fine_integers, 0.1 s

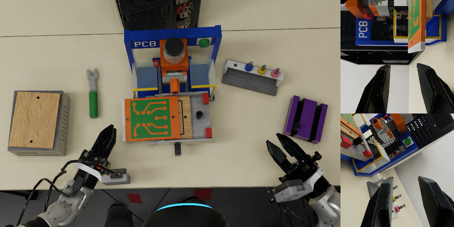R 241 -203 150, 75 65 9, 26 -42 87, 29. L 276 143 90, 90 -43 0, -1 -3 -100, 31. Camera 70 13 938, 28 0 -96, 0 -100 0
24123,-20295,15018,12408,15218,21168,2888,27640,14339,8997,-9985,15150,-15552,3076

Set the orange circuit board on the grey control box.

24025,-18718,15807,11049,16094,21095,3040,27016,13826,7505,-9769,15404,-15222,3154
